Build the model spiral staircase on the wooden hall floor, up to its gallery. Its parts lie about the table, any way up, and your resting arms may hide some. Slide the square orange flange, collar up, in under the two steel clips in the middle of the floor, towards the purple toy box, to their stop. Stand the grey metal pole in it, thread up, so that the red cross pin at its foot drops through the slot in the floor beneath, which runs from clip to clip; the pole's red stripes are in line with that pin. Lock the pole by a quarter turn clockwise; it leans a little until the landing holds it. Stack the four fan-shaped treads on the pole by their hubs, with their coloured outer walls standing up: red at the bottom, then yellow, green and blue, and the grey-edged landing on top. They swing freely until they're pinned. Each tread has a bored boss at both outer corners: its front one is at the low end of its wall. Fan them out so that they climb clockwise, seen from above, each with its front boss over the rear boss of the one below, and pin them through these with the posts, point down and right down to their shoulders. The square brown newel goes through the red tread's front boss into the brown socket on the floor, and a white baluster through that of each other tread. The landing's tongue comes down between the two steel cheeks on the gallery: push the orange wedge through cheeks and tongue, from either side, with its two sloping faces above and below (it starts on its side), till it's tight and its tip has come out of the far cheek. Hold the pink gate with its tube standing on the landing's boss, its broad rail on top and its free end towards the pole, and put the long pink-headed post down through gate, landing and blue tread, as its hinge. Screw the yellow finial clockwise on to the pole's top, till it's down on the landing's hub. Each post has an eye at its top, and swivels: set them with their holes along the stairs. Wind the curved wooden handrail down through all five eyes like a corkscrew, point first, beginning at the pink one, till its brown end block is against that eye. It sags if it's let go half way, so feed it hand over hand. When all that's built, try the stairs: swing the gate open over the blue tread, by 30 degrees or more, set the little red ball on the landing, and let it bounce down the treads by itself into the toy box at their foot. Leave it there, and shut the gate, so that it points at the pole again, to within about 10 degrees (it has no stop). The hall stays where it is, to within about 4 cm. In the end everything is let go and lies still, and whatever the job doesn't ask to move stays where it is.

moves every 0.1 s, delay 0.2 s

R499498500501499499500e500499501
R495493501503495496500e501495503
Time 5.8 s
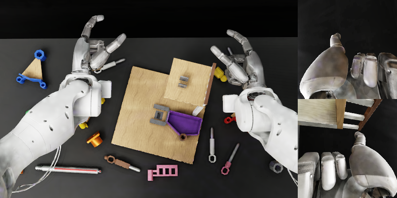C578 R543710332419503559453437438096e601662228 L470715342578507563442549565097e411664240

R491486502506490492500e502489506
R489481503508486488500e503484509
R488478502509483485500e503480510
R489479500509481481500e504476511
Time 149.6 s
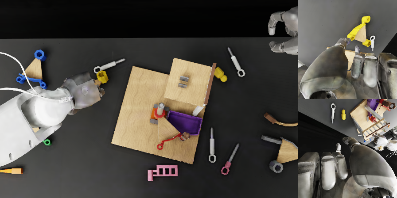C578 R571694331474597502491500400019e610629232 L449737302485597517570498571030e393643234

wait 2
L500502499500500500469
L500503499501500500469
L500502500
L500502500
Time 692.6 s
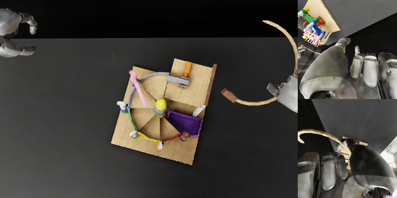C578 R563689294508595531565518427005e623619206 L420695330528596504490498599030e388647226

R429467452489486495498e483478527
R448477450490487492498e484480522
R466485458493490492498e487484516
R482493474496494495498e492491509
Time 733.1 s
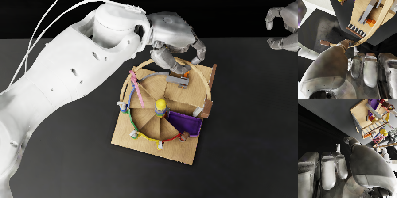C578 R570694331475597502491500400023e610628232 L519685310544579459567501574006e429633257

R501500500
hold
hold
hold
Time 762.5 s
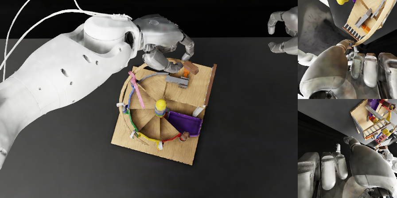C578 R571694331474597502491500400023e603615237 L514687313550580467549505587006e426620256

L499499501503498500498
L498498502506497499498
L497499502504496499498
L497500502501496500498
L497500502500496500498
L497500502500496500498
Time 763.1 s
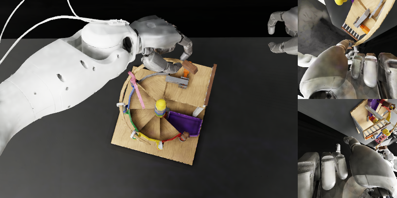C578 R571694331474597502491500400023e603615237 L513687313552581474544501590006e423620255

L497500502501496500498
L498500502501496500498
L497500502500496500498
L497500502500496499498
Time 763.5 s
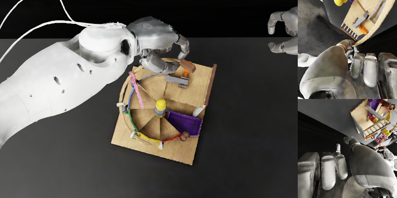C578 R571694331474597502491500400023e603615237 L512688314553582477540500592006e422619254

L498500502501497499498
L498501502501497500498
L498501502500496500498
L497500501500496500498
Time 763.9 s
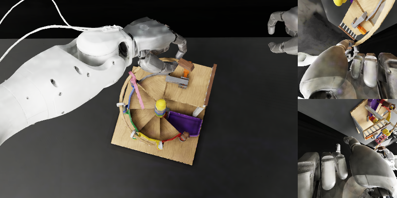C578 R571694331474597502491500400023e603615237 L511688314554582480535500594006e421619254

L497500501500496500498
L497500502500496500498
L497500502500496500498
L497500502500496499498
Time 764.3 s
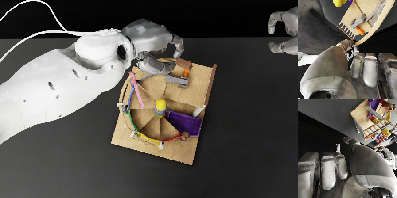C578 R571694331474597502491500400023e603615237 L509689315555582483529500596006e419619253

L497501502501496499498
L497501502501496500498
L497500501500497500498
L497500501500496500498
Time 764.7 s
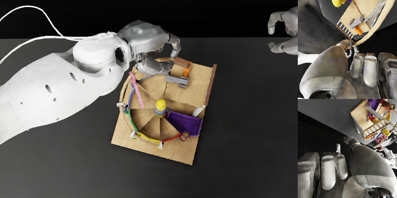C578 R571694331474597502491500400023e603615237 L508689315556582487524500597006e418619252

L497501501500496500498
L497500501500496500498
L497500502500496500498
L497500502500496499498
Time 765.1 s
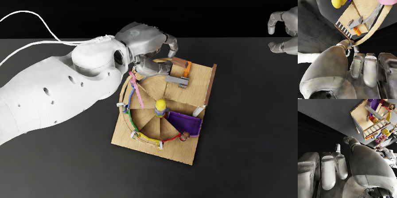C578 R571694331474597502491500400023e603615237 L506690315556582489519500598006e417619252

L496501501500496499498
L496501501500496500498
L497501501500496500498
L497500501501496500498
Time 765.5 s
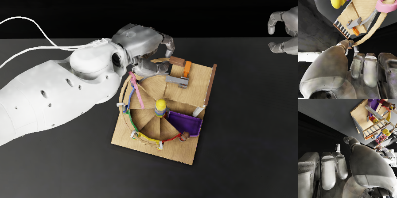C578 R571694331474597502491500400023e603615237 L505690316557582493513500599006e415618251

L497500501501496500498
L497500501500496500498
L497501501500496500498
L497500501500496499498
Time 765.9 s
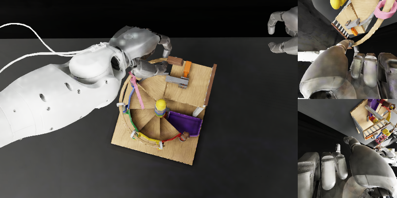C578 R571694331474597502491500400023e603615237 L503691316557582496507500600006e414618250

L497500500500496499498
L496501500500496500498
L496501501500496500498
L497501501500496500498
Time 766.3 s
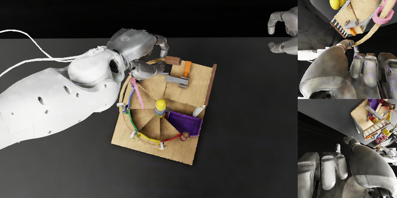C578 R571694331474597502491500400023e603615237 L502691316558582499502500600006e413618250

L497501500500496500498
L497500500500496500498
L497501500500496500498
L497501500500497500498
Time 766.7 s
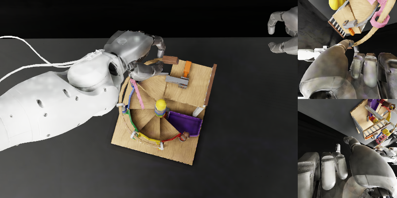C578 R571694331474597502491500400023e603615237 L501691316557582503496500600006e413618250

L497501500500497500498
L497501500500496500498
L497501499500496500498
L496501500500496499498
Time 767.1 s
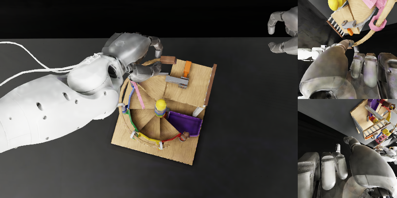C578 R571694331474597502491500400023e603615237 L499692316557582506491499600006e412618249

L496501500500496499498
L497501500500496500498
L497501500500496500498
L497500499500496500498
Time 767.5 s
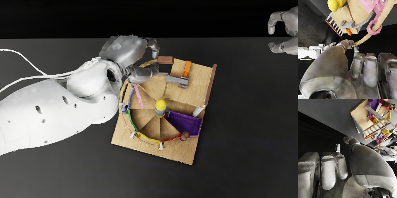C578 R571694331474597502491500400023e603615237 L498693315557582509485499599006e411618249

L497500499500496500498
L497501500500496500498
L496501500500496500498
L497501499500496500498e505491501
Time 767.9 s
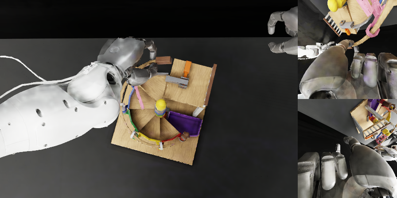C578 R571694331474597502491500400023e603615237 L497693315556582512479499598006e411617249

L497501499500496500498e507489501
L498500499500497500498
L497501499500496500498
L497501499500496500498
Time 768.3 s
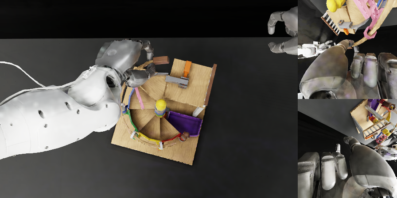C578 R571694331474597502491500400023e603615237 L495693315555582516474499597006e412615249

L497501499500496500498
L497501499500496500498e508489502
L497501499500496500498e510487502
L498500499500497500498
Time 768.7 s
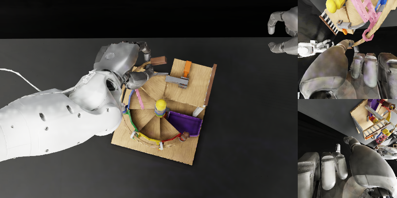C578 R571694331474597502491500400023e603615237 L493694314554582519467499594006e413614249

L497501499500496500498
L497501499500496500498
L497501499500496500498e509490501
L497501499500496500498e511488502
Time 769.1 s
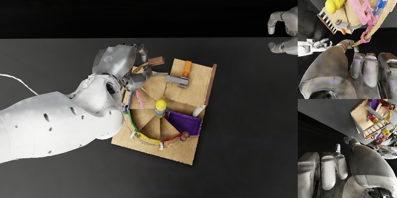C578 R571694331474597502491500400023e603615237 L492695314553582522462499592006e416611249

L499500499500497500498
L498500499500497500498
L497501498500496500498
L497501498500496500498e509492501
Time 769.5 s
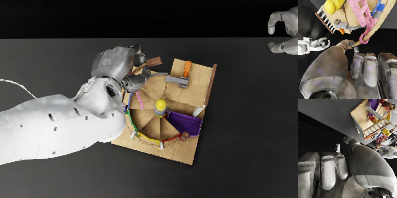C578 R571694331474597502491500400023e603615237 L491695313551582524458499591006e418608250

L497501499500496500498e511490501
L499500499
hold
hold
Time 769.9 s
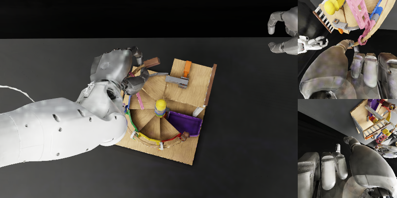C578 R571694331474597502491500400023e603615237 L490695313550582527454499589006e421606250

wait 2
R496503495499500501500e502502499
R483510483495498504500e506507496
R469515467491495506500e512513491
R460515453489493508500e517517486
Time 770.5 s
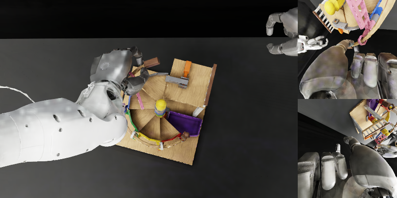C578 R567696328471596499493496400023e605616236 L490695313550582527453499588006e421606250

R457508446489491509500e520519481
R458497443491489507500e521519477
R464488444494489505500e520517474
R474482449498490503500e519515472
